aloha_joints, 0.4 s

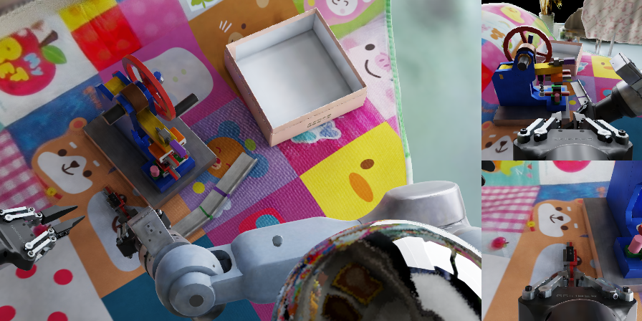R joints -27 79 -49 98 75 -20 74, 445 135 9, 68 19 -70, 26 -96 -1, 10. L joints 8 -7 44 -103 -55 -1 47, 415 197 170, 24 -82 -53, -96 -28 0, 19. Camera 33 93 1113, 35 -15 -92, -40 -92 0
[0.135, -0.121, 0.767, -1.794, -0.962, -0.012, 0.829, 0.18, -0.476, 1.386, -0.855, 1.716, 1.310, -0.349, 1.292, 0.10]

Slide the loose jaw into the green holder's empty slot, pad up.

[0.135, -0.121, 0.767, -1.794, -0.962, -0.012, 0.829, 0.19, -0.468, 1.383, -0.840, 1.762, 1.339, -0.376, 1.336, 0.00]
